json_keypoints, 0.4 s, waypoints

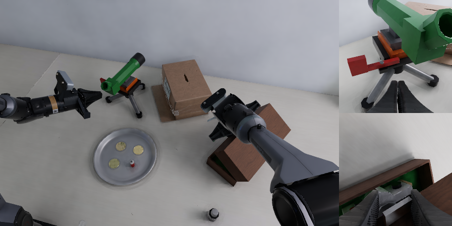R 437 -165 105, 49 -22 -85, 58 -65 50, 33. L 436 299 111, 73 -60 -33, -63 -77 0, 0. Camera 1 -67 688, 58 15 -80, 25 -97 0
{"right": {"points": [379.3, -138.4, 206.7, 422.2, -147.4, 91.9, 452.8, -181.6, 118.3]}, "left": {"points": [348.4, 371.4, 149.8, 429.8, 291.7, 110.6, 442.4, 307.2, 110.5]}}

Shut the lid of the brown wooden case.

{"right": {"points": [403.3, -111.7, 182.6, 424.7, -135.9, 63.5, 465.2, -167.0, 91.2]}, "left": {"points": [348.4, 371.3, 149.4, 429.9, 291.6, 110.7, 442.6, 307.0, 110.7]}}
